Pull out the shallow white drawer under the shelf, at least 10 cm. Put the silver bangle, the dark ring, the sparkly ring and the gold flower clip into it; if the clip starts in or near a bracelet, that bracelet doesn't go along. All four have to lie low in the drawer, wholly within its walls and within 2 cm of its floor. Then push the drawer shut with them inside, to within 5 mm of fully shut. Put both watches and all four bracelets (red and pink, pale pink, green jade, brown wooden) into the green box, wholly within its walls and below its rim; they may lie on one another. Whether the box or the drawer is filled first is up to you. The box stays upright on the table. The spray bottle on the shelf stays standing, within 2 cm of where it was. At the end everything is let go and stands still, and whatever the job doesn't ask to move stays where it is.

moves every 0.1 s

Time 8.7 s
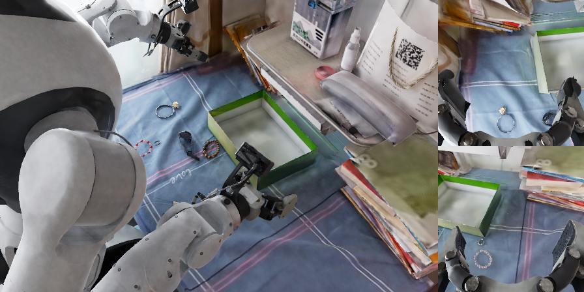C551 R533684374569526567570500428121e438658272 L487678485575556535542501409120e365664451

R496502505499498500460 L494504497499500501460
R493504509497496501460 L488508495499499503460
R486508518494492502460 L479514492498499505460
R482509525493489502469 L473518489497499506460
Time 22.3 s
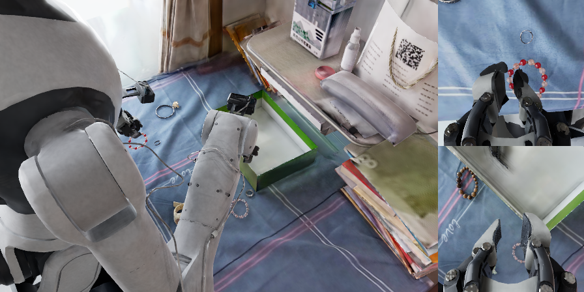C551 R516709414514584553597500474027e484676309 L441726442537591520551499414007e340655429

R502502470497500501500 L496484500501500499493
R506505462496501501500e510488466 L497488500
R505506463496500501500e512485464 L498496501
R506512464496500500500 L499499502
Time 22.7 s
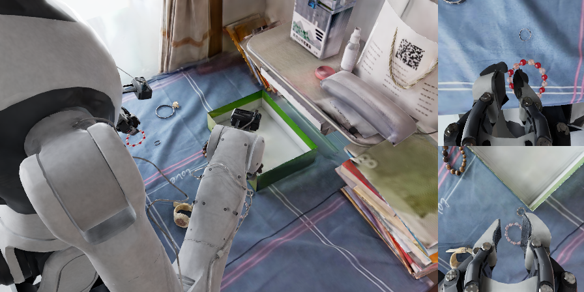C551 R518711400513586549597500474027e487673298 L440722442538590521550499414007e339653429

R504517467496500501500
R501513480
R501512486e505491486
R501515487499500500500e506490485
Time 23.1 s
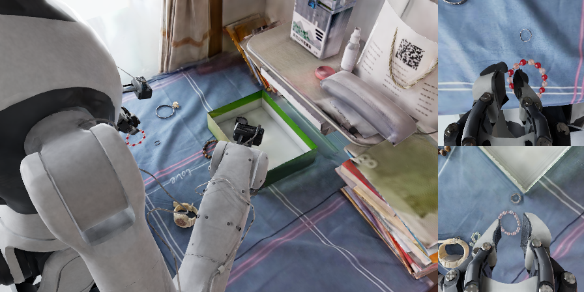C551 R519716393512588547597500474027e487669290 L440722442538590521550499414007e339653429

R501513487
R499509493
R500507495499500501500
R500509493
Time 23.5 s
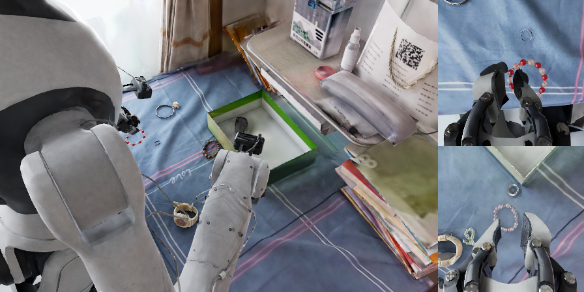C551 R520719390512589545597500474027e488668287 L440722443538590521551499414007e339653429

R501509494
R500509494499500500500e504495494
R501509493e505494494
R500506496
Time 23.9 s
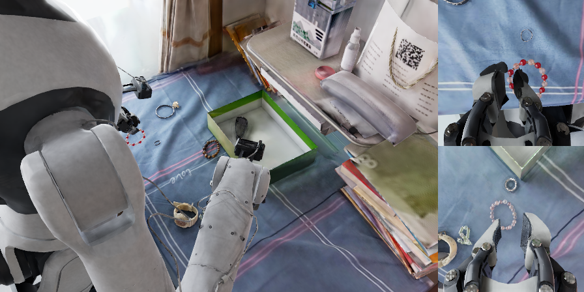C551 R520722387512589544596500474027e489666286 L440722443538590521551499414007e339653429

R500505497
R499506496499500500500
R500506495
R500506495
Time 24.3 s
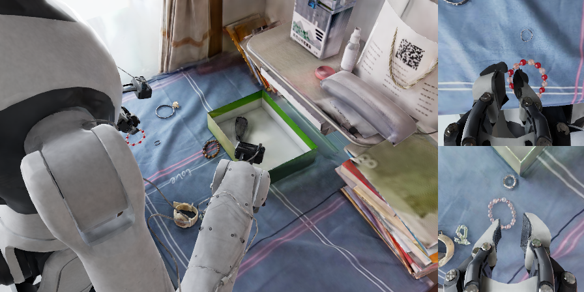C551 R520724386512589544596500474027e488666285 L440722443538590521551499414007e339653429

R500507495499500500500
R501506495
R501503498
R500502499
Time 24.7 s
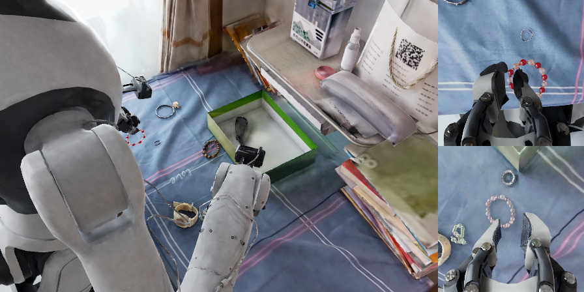C551 R520726385512590543596500473027e488666285 L440722443538590521551499414007e339653429

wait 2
R501507501498500501500 L507498499501501499493
R501513503 L514495498501501498493
R502517504498500501500 L525491496501502495493
R501520504498500500500 L532489496502503494493
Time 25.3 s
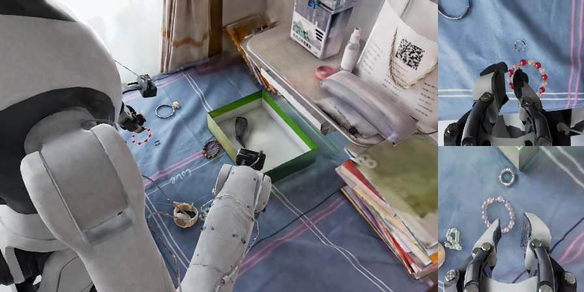C551 R521732386511591540596500473027e488667287 L446720442541588523549499413007e342656429

R501518503 L536488495502503494493
R499515502 L537488495502503494493
R500510501 L537487495502504494493
R500507501 L536487495502504494493
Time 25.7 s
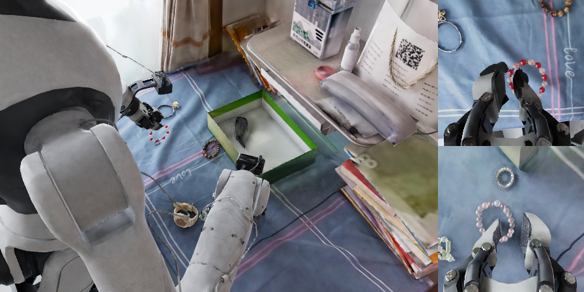C551 R521736387512591540596500473026e487669289 L460715441549584524545499411007e351663430

R500503500500500500474 L536487495502503494493
R499503499499500501474 L536488494502503494493
R497503498499500501485 L537489494502504494493
R497503499499500501494 L537490495502504494493
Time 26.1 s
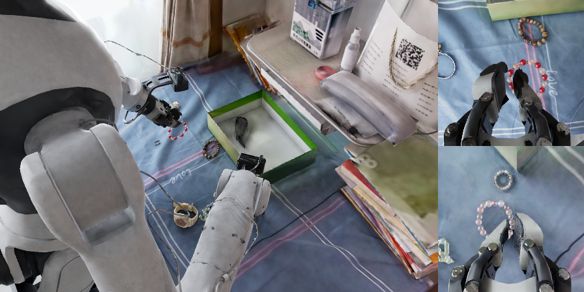C551 R522737387512591540596499473007e488669289 L474710440556579524541499409007e361669430

R497502499499500501494 L537491496502503494493
R497502499499499501494 L537492495502503495493
R498497499 L538495494502503495493
R498491499 L538496494502503495493
